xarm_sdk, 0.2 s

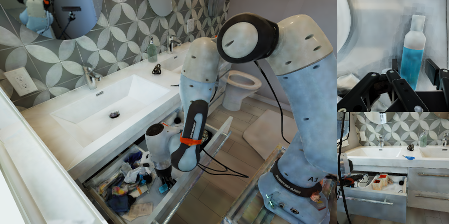R 341 262 -242, -18 -2 -98, -98 2 18, 41. Camera 55 500 520, 58 -50 -64, -65 -76 0
arm.set_servo_cartesian([340.6, 262.5, -242.0, 169.9, -1.4, -91.1])
arm.set_gripper_position(417)

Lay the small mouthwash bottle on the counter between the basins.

arm.set_servo_cartesian([340.6, 262.5, -242.0, 169.8, -1.4, -91.1])
arm.set_gripper_position(11)
